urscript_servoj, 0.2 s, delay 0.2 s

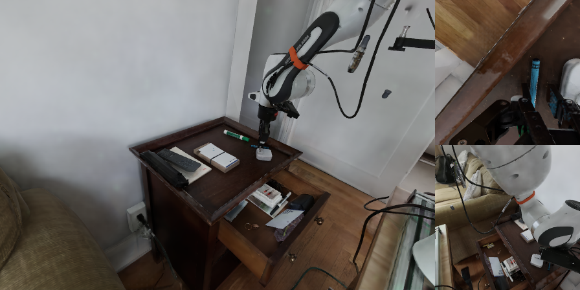R joints -34 46 12 -109 -18 153 -49, 565 -217 24, -1 0 -100, -63 77 1, 26. Camera 182 462 451, 58 -63 -52, -70 -71 9
servoj([-0.5983, 0.7954, 0.2174, -1.9078, -0.3180, 2.6637, -0.8549])
rq_move(179)

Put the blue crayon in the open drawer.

servoj([-0.5904, 0.8200, 0.2083, -1.8952, -0.3241, 2.6852, -0.8468])
